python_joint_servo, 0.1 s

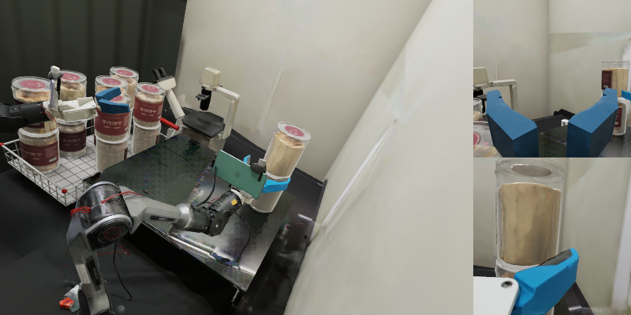R joints -30 84 -51 -27 -46 163, 487 -450 360, 98 -14 16, -15 -99 1, 120. L joints -28 65 -46 12 -30 127, 370 32 421, 76 -57 30, -60 -80 1, 119. Camera -252 -529 800, 84 21 -51, 39 -87 29
right.servo_j([-0.520, 1.473, -0.894, -0.475, -0.808, 2.852])
right.gripper.move(0.120)
left.servo_j([-0.489, 1.126, -0.805, 0.204, -0.531, 2.215])
left.gripper.move(0.119)

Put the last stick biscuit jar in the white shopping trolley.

right.servo_j([-0.528, 1.488, -0.899, -0.483, -0.786, 2.862])
left.servo_j([-0.493, 1.132, -0.808, 0.197, -0.538, 2.223])
left.gripper.move(0.120)
